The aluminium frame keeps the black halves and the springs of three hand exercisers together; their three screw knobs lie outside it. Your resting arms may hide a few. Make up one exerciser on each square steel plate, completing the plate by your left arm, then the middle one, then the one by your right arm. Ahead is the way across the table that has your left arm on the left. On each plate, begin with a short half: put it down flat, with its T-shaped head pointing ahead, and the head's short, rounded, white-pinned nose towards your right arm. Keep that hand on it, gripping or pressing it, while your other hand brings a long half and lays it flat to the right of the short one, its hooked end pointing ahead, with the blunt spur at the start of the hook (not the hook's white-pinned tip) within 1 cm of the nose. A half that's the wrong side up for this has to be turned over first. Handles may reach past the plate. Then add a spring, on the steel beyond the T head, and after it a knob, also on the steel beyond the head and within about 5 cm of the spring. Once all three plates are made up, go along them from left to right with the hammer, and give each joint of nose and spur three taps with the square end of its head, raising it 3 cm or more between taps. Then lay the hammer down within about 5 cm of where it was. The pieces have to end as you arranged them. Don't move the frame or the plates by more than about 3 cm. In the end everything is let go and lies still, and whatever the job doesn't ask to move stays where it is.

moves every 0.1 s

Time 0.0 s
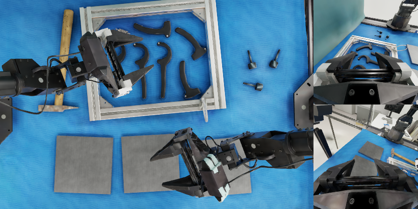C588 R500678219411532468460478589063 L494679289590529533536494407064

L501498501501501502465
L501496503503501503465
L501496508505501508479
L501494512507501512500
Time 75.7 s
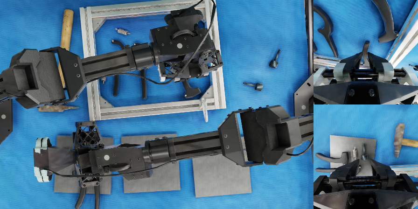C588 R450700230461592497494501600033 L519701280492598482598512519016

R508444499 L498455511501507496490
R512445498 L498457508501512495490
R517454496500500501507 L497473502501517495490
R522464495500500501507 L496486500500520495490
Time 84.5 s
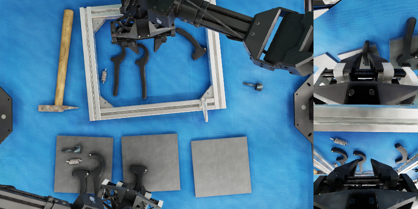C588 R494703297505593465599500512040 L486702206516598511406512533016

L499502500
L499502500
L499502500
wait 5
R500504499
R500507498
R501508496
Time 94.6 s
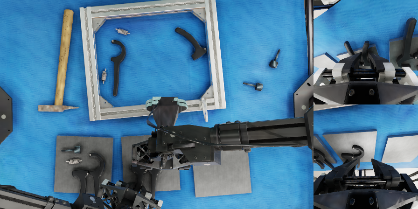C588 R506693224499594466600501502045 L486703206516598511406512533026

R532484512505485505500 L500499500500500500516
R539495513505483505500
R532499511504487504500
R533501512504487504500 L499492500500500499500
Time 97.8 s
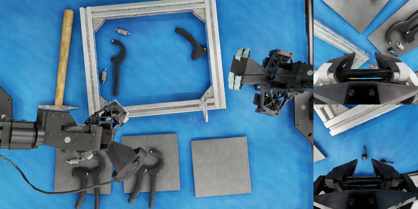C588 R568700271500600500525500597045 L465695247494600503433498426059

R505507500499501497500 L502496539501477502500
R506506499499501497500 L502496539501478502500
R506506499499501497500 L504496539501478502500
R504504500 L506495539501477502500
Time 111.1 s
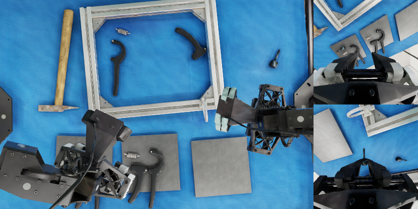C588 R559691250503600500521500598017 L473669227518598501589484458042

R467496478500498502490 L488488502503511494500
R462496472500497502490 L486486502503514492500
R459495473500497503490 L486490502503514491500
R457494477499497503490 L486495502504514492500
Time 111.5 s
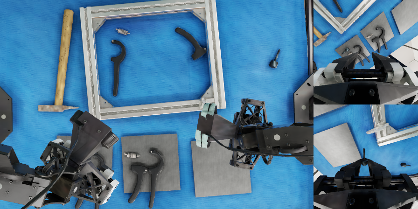C588 R548691242502600500519500598017 L468666228526597502580479444042

R456494479499498502490 L486497502504514492500
R455494482500498502490 L486498501505514492500
R454494483500498503490 L486498502505514492500
R453493485499498503490 L486499501505514492500
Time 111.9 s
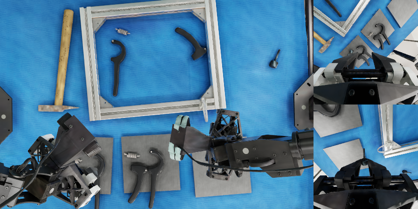C588 R534690237502600500517500599017 L462666228535594502568476431042

R452492488499498503490 L486499501505514492500
R452492490499497503490 L486499501506514492500
R452491491500497503490 L486499502507514492500
R451490494500497503490 L486499501507514492500
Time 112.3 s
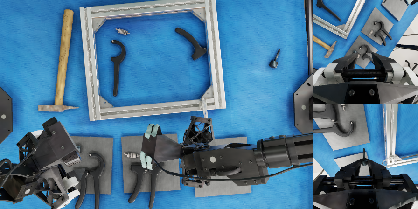C588 R520690233502600500514500599017 L456666228543590502554476420042

R450489496499498504490 L487500501507514492500
R450490498499498504490 L487500501507514492500
R450490501500498504490 L486500502508514492500
R451491501500498504490 L485500501509514492500
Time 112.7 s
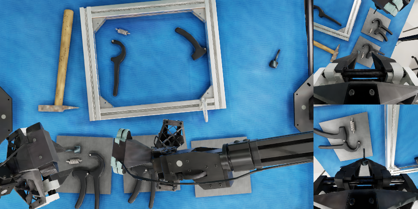C588 R507691232502600500511500599017 L451666229551586502541478412042

R454491502499498504490 L486501501509513493500
R460498503499498504490 L487501501510514493500
R465502504500498504490 L489501502510513493500
R471503503500499504490 L491500501508511493500
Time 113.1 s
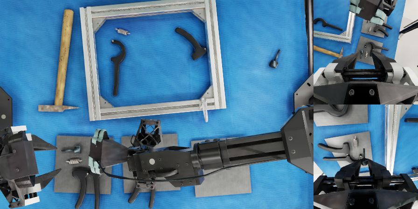C588 R494695232502600500509500600017 L445666229559580502523485404042

R479501502499499504490 L493499501507509494500
R484500501499499504490 L494498501506508494500
R489499502500500503490 L497498500504505496500
R492498502 L499500500502503498500
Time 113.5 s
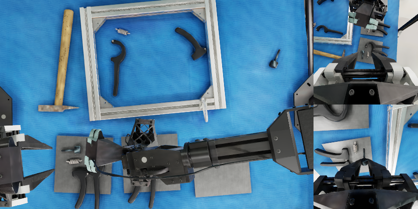C588 R492699232503600500508500600017 L442665229565576501514489402042

R493497501499500503490
R494496501 L502502500
R496497502500500502490 L503501500
R497498502 L502501500
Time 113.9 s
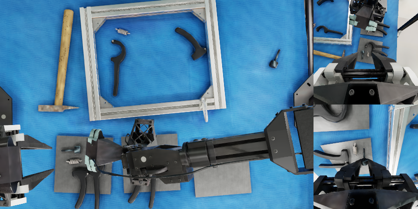C588 R492701232503600500508500600017 L442665229565576500514489402042

R498499502500500501490 L502501500
R497496502
R496494502
R496492502
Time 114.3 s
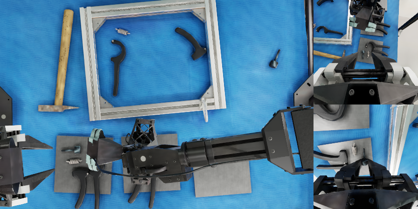C588 R492703233504600500508499600017 L442665229565576501513490401042

R495491502
R495491502
R495491502
R496492501
R496492499
R496492499
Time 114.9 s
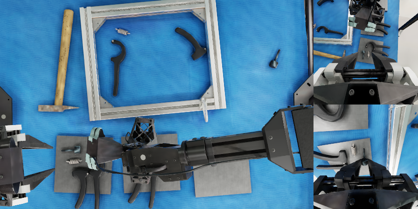C588 R492702233503600500508500600017 L442665230565576501513490401042

R497494499
R498496499
R498497499
R499498499
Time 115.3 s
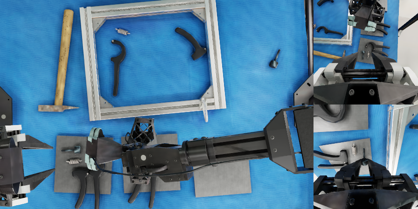C588 R491701233502600500508500600017 L442665230565576501513490401042

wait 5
R503510501500500498490
R507520501501500496490
R506521501501500497490
R507522501501500496490
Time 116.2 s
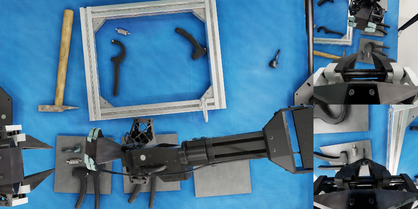C588 R491702233501600500508500600017 L442665230565576501513490401042

R508518501501500496490
R508516501501500496490
R508515501500500496517
R508515501500500496517
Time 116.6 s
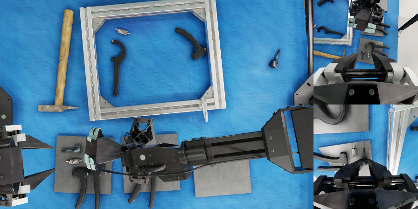C588 R490703233501600500507500600026 L442665230565576501513490401042

R508515501501500496514
R508515502501500496500
R507511501
R504506500
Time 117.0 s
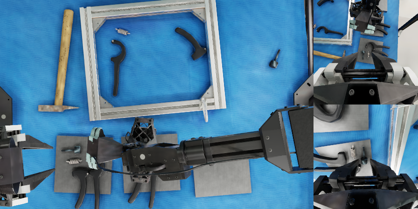C588 R491705233503600500507499600033 L442665230565576501513490401042

R504506500
R500495500500500500500
R497483499500500502500
R498475501500500502505
R498467502500501502505
R502470512500504503500
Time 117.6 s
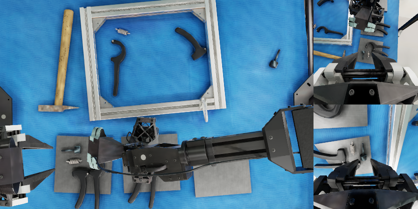C588 R493702234506600501508499600038 L442665230565576501513490401042

R505478522500507503500
R509485534500509502500
R512489541500509502500
R511490540500509503500
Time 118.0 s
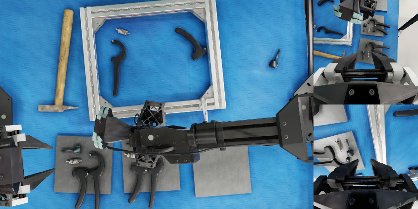C588 R498700245506600500517499599038 L442665230565576501513490401042

R511490539500508503500
R512491538500507502500
R512491539500507502500
R507491527500505503500
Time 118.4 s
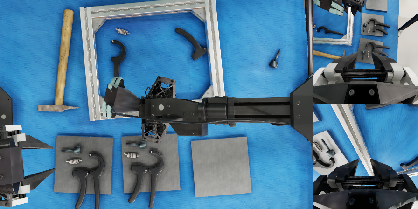C588 R502700258506600500526499597038 L442665230565576501513490401042

R507491527500505503500
R510491530500505502500
R512491537500507502500
R507492529500505502500
